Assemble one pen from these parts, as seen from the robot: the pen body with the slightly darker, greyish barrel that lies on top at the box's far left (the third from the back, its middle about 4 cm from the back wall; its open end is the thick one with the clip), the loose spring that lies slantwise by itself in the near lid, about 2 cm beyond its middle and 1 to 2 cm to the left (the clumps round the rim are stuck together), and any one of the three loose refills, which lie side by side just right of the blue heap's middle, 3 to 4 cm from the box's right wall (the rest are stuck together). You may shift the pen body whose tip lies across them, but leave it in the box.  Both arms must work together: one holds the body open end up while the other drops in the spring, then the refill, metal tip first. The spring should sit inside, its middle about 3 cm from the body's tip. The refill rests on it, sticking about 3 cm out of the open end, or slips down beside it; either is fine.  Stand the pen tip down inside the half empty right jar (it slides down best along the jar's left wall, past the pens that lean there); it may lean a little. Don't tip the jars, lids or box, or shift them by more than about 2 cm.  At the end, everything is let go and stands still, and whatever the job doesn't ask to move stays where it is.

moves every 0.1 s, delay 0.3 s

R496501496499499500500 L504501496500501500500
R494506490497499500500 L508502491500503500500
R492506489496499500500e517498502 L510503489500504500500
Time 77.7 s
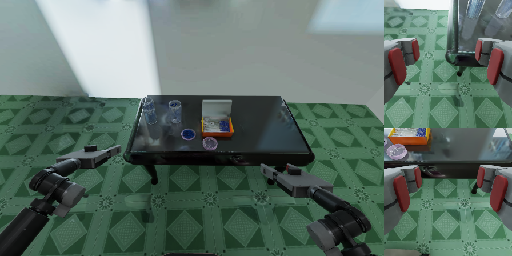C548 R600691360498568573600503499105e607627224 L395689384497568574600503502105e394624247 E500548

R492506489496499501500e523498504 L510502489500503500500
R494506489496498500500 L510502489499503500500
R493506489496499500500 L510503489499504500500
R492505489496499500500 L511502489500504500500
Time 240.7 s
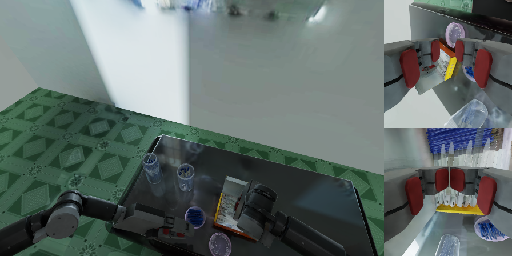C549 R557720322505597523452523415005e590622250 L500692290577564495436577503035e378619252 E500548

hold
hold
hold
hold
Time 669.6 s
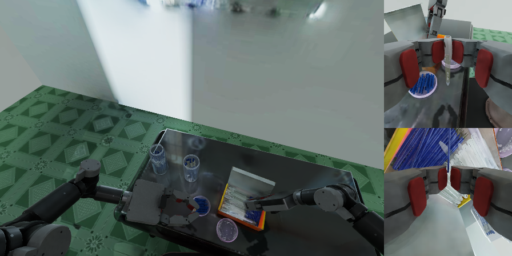C548 R568722329454586523415464462017e624619247 L507690310593537495494501400013e408612270 E500548

Le502506491
Le502506491
Le502506491
Le502506491
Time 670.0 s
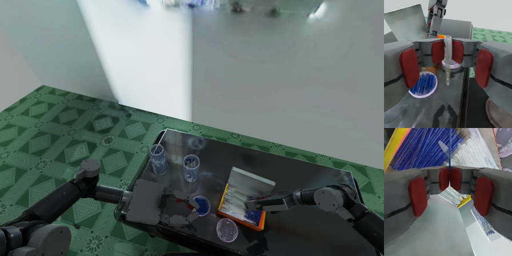C548 R568722329454586523415464462012e623619247 L507690310593537495494501400013e408612270 E500548

Le502506491
Le502506491
Le502506491
Le502506491
Le502506491
Le502506491
Le502506491
Le502506491
Le502506491
Le502506491
Le502506491
Le502506491
Le502506491
Le502506491
Le502506491
Le502506491
Le502506491
Le502506491
Le502506491
Le502506491
Le503506491
R501499501 Le503506491
R500498501 Le502506491
R500498501 Le502506491
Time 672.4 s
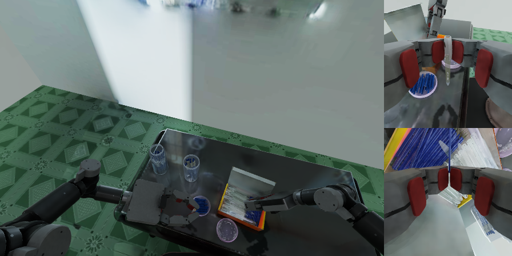C548 R568722329454586523415464462012e624619247 L507690310593537495494501400013e408612270 E500548

R500498501 Le502506491
R501498502 Le502506491
Le502506491
Le502506491
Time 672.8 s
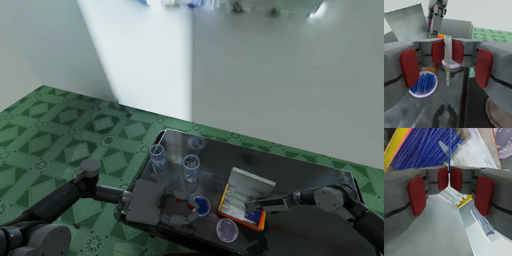C548 R568722328454586523415464462012e624619247 L507690310593537495494501400013e408612270 E500548

Le502506491
Le502506491
Le502506491
Le502506491
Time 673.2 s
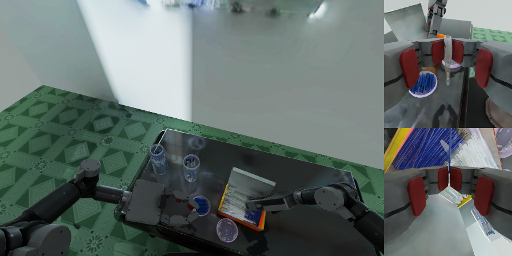C548 R568721329454586523415465461012e624619246 L507690310593537495494501400013e408612270 E500548

R499496501504501498500 Le503506491
R499492502508503496500 Le503506491
R498489500511503496500 Le502506491
R499489499512503497500 Le502506491
R498487499512503499500 Le502506491
R499486499513503500500 Le502506491
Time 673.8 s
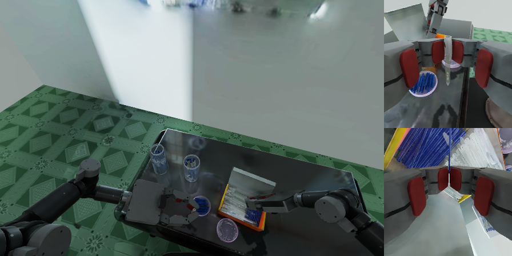C548 R569718331459585534412473461012e621621236 L507690310593537495494501400013e408612270 E500548

R500484498514502501500 Le503506491
R500483497515502502500 Le503506491
R501481495515502503500 Le502506491
R501479493514501504500 Le502506491
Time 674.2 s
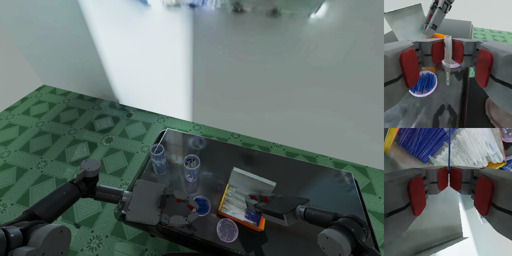C548 R568710331461576552410482460012e617622218 L507690310593537495494501400013e408612270 E500548

R501472489514500504500 Le502506491
R501466485514500504500 Le502506491
R501482490507500502500 Le502506491
R501498495 Le503506491
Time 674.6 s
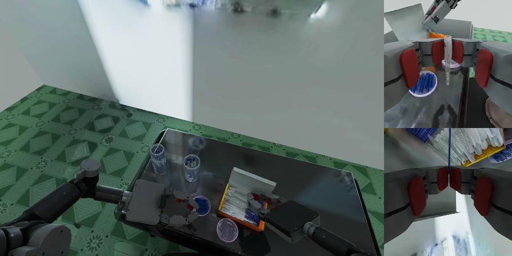C548 R568701330459561568410487458012e617619204 L507690310593537495494501400013e408612270 E500549

Le503506491
Le502506491
Le502506491
Le502506491
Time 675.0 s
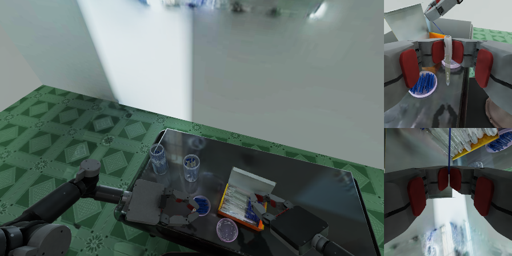C548 R563697329457553573411488456012e615618198 L502693311593537495495500400013e403615271 E500549

Le503506491
Le503506491
Le503506491
Le502506491
Le504506491
Le503506491
Le504506491
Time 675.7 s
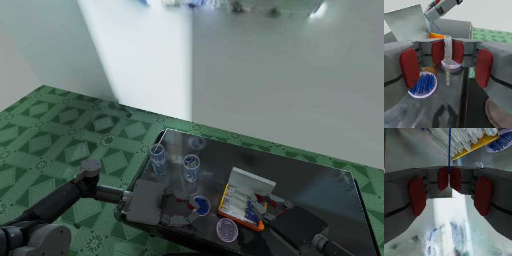C548 R563697329457553573411488456012e615618198 L502693311593537495495501400013e403615271 E500549

Le503506491
Le502506491
Le502506491
Le503506491
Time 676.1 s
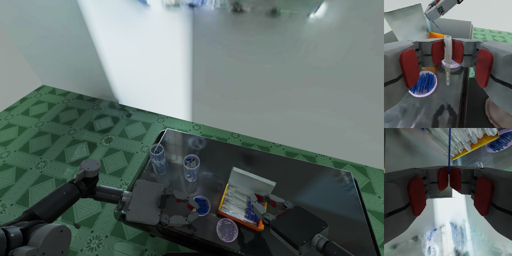C548 R568694327458553573411488457012e619615196 L507690310593537495494500400013e408612270 E500549

Le503506491
Le504506491
Le503506491
Le502506491
Le502506491
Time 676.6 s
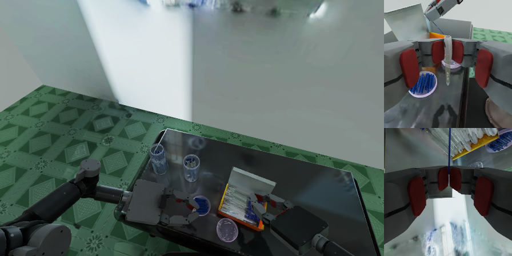C548 R568694327458553573411488457012e619615196 L507691310593538495494500400013e408612270 E500549

Le502506491
Le503506491
Le503506491
Le504506491
Le504506491
Le503506491
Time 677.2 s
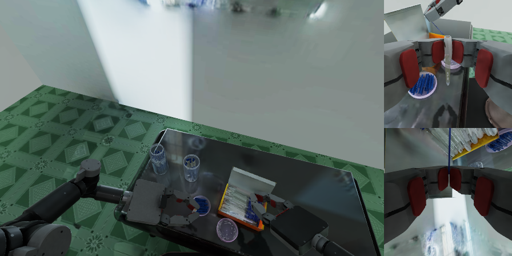C548 R568694327458553573411488457012e619615196 L508690309593537495494501400013e408612271 E500549

Le503506491
Le504506491
Le504506491
Le503506491
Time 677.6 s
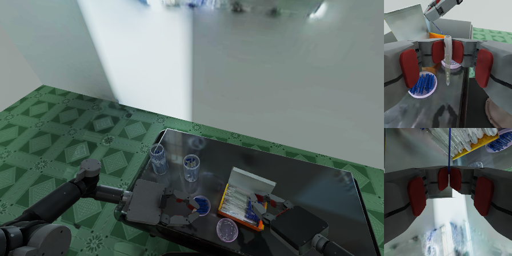C548 R568694327458553573411488457012e619615196 L508690310593537495494501400013e408612271 E500549

Le502506491
Le504506491
Le503506491
Le504506491
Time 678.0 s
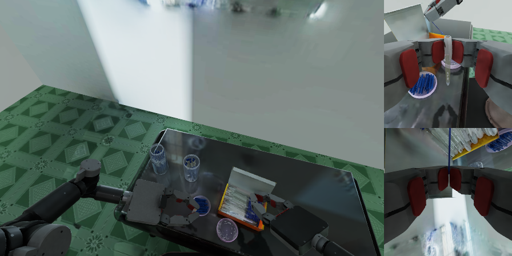C548 R568694327458553573411488457012e619615196 L507690310593537495494501400013e408612271 E500549

Le503506491
Le502506491
Le502506491
R498495499501499501500 L501501499e504506491
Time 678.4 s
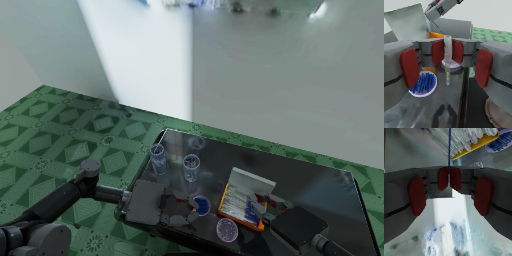C548 R568694327458553573411488457012e620615196 L507690310593537495494500400013e408612270 E500549

R497489497502497502500 L503501499e505506491
R497487496502497501500 L504500500e504506491
R498493497 L502500500e503506491
R498493498502498501500 L502500500e504506491
R497489498503497502500 L504500500e504506491
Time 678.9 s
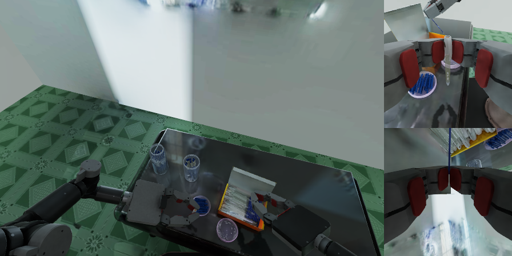C548 R568690327455551573412488454012e624613196 L508691309593537495494501400013e408612270 E500549

R497489496502497502500 L505500500e504506491
R497489496502497502500 L504501499e504506491
R496489496502497502500 L504500499e504506491
R496489496502497502500 L504500499e504506491
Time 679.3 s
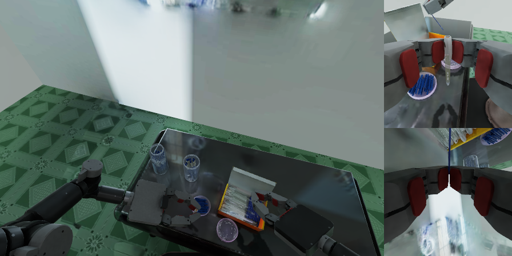C548 R567687326452548573414488451012e628611196 L509691309593538495494501400013e409612270 E500549

R496488496502497502500 L504500500e504505492
R496488496502497501500 L504500500e504505492
R497492497502497501500 L503500500e503506492
R496492497502497502500 L503501499e503506492
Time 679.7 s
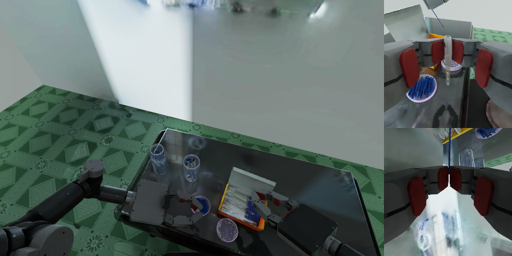C548 R565681324447544572417487446012e636607198 L511690309593537495494501400013e410612270 E500549

R495490497502497502500 L504501499e504505492
R495488496503497502500 L505500500e504505492
R495488496503496502500 L505500500e504505492
R496492496502497501500 L504500499e504506491
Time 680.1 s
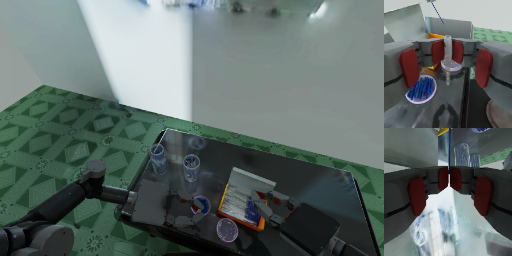C548 R563676323442540571419487442012e641604200 L512691309593537495494501400013e410612271 E500549

R495491496502497502500 L504500499e504506491
R494489496502496502500 L505501500e503505492
R494490495503496502500 L505500500e503505493
R494489496503496502500 L505500498e504506491
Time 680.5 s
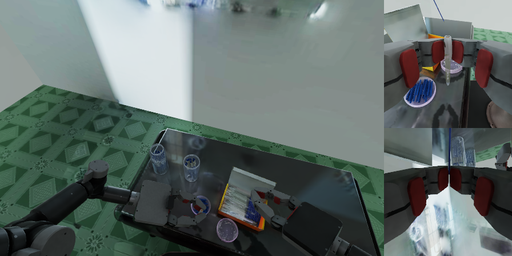C548 R561671322438534570423487438012e646601203 L514690309593537495494501400013e411612271 E500549

R495491497502497502500 L505501499e504506492
R494491496503497502500e503499504 L505500500e503505493
R493490495503496502500e504499506 L505500499e503505493
R493490496503496502500 L505500499e504505493
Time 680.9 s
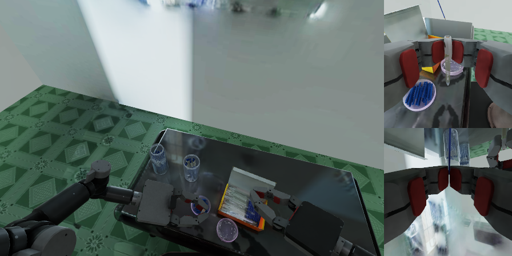C548 R558666320433530568427487433012e651599207 L516691309593538495494501400014e412611271 E500549

R492490496503496503500 L506501499e503504494
R494492497502497502500 L505500500e502504494
R494493496503496502500 L504500500e503504494
R492491496504496503500 L505501500e503504495
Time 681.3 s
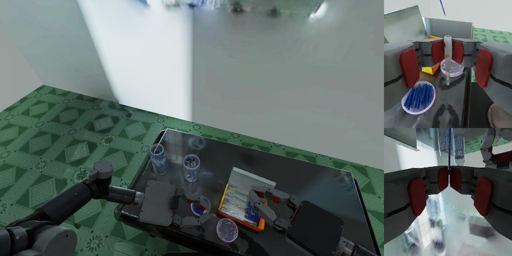C548 R555662318428524565431487429012e653598210 L519691309593538495494501400014e413611271 E500549

R491492496503495502500 L506500499e503504495
R491491496503495502500 L506500499e503503495
R494494497503497502500 L504500500e502503495
R493495497502497502500 L505501499e502503496
